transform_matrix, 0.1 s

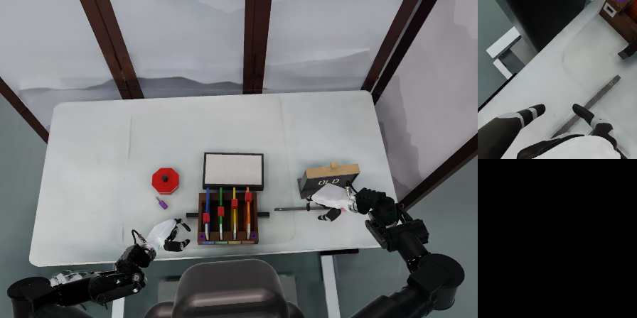R 383 -270 81, -34 27 -90, 67 75 -3, 33, tips -31 129 184, -36 177 193, -34 130 137, -57 132 135, -75 133 133. L 326 120 48, 0 -83 -55, 100 1 -1, 25, tips 48 128 182, 54 169 189, 48 129 136, 70 131 131, 89 132 128. Camera 1 -12 1275, 43 -2 -90, -1 -100 2
right matrix: -0.663 0.666 -0.342 0.383 0.609 0.745 0.273 -0.270 0.436 -0.027 -0.899 0.081; gripper: 0.033; thumb: -0.031 0.129 0.184; index: -0.036 0.177 0.193; middle: -0.034 0.130 0.137; ring: -0.057 0.132 0.135; little: -0.075 0.133 0.133
left matrix: -0.010 1.000 0.003 0.326 0.554 0.008 -0.832 0.120 -0.832 -0.007 -0.554 0.048; gripper: 0.025; thumb: 0.048 0.128 0.182; index: 0.054 0.169 0.189; middle: 0.048 0.129 0.136; ring: 0.070 0.131 0.131; little: 0.089 0.132 0.128

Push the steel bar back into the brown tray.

right matrix: -0.476 0.831 -0.286 0.404 0.691 0.555 0.463 -0.301 0.544 0.023 -0.839 0.066; gripper: 0.038; index: -0.036 0.176 0.193
left matrix: -0.009 1.000 0.004 0.325 0.554 0.008 -0.832 0.120 -0.832 -0.005 -0.554 0.048; gripper: 0.022; thumb: 0.048 0.127 0.182
